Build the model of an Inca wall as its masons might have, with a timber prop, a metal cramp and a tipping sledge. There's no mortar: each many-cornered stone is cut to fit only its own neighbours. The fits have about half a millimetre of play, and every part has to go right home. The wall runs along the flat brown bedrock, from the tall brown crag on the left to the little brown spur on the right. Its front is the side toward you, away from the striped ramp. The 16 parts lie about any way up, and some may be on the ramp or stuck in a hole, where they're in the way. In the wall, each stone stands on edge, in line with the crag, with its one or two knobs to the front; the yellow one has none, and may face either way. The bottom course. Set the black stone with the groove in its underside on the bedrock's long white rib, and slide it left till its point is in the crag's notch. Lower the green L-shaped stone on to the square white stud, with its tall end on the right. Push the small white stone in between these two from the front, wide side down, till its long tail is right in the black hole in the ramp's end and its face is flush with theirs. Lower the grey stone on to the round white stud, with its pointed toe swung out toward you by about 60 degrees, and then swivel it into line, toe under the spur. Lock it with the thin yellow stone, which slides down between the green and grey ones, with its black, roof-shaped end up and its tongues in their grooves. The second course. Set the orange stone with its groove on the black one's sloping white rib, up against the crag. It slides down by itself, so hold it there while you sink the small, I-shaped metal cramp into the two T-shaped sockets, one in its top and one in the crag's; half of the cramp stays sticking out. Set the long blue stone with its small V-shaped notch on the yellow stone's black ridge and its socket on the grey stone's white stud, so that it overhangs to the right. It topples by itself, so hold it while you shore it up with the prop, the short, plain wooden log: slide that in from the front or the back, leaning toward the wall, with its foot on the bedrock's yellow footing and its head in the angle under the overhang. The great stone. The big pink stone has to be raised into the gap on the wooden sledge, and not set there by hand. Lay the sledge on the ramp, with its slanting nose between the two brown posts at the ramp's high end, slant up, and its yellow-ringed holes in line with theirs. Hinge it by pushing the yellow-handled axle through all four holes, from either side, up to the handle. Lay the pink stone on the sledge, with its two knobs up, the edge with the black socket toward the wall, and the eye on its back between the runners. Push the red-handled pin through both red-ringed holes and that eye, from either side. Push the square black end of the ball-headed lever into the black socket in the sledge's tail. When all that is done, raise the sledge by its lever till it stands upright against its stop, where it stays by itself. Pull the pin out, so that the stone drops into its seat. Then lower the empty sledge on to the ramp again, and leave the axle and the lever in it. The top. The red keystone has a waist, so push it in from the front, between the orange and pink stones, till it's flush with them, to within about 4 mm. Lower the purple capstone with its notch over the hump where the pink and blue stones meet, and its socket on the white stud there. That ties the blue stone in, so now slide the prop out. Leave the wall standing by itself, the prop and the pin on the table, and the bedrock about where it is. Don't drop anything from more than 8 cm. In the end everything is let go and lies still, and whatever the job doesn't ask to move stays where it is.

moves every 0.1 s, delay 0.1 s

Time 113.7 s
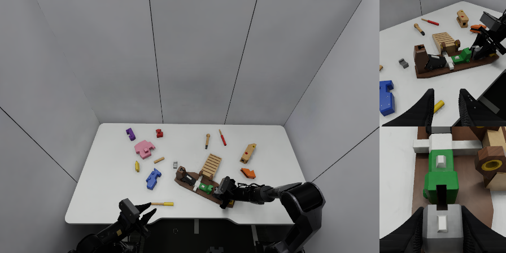C550 R536735340438571533547500588030 L469690310564544563570500429022

R502504500
R503504500
R503503500
R503503500
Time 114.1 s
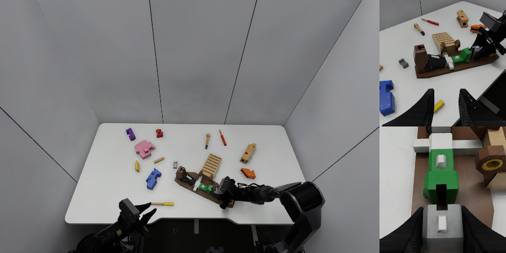C550 R536736340438571533546500589030 L469690310564544563570500429022

R503503500
R502503500
R502503500
R502503500
R502503500
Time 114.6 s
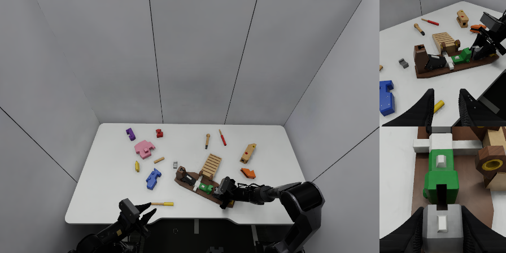C550 R536735340438571533546500589030 L469690310564544563570500429022

R502502500
R502502500
R502502500
R501502500
R501502500
R501502500
R501502500
R501502500
R501502500
hold
R501502500499500500514 L500500500500500500524
R501502500499500500508 L500500500500500500524
R501501500499500500506 L500500500500500500512
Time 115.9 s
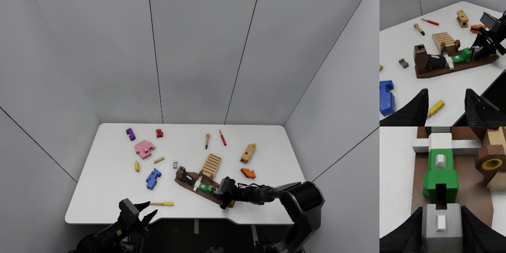C550 R536736340438571533547500588031 L469690310564544563570500429034

R498499498
R498499498
R498499498
R498499499
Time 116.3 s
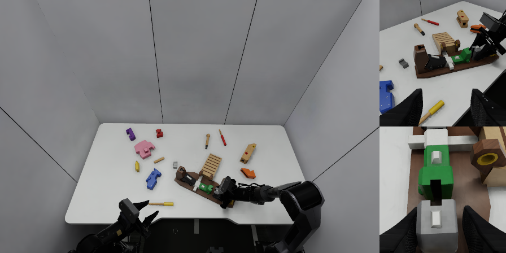C550 R538736341439572533548500588039 L469690310564544563570500429046

R506491495 L498498511495495502500
R514482491 L495497522490490504500
R522472490502501500500 L493495533487485505500
R524465492504502500500 L491495538486484505500
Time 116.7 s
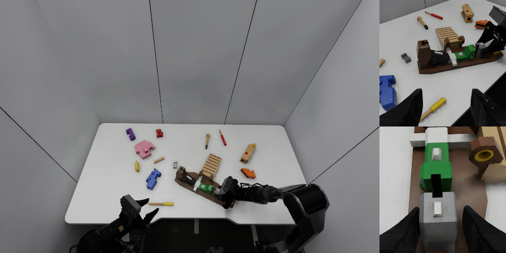C550 R541734340439572533548500588039 L469690314559551563574497433046

R516474495504502500500 L493496527491489504500
R512472505509505500500 L494498528491489503500
R510469513513508500500 L493501532489488504500
R512463516516511499500 L490504540486485505500
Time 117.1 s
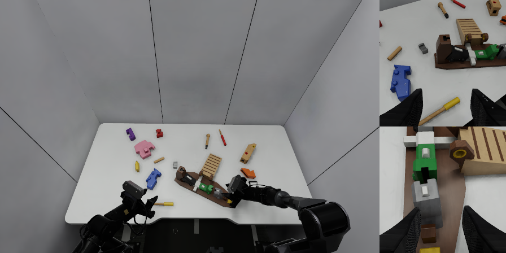C550 R547726340443572538551495586038 L467690322548560564583494444046

R513461517517512499500 L487506543487483505500
R508471510512508500500 L490504531491488503500
R508471506511507501500 L489507530492488503500
R510468505512508501500 L487510534491488503500
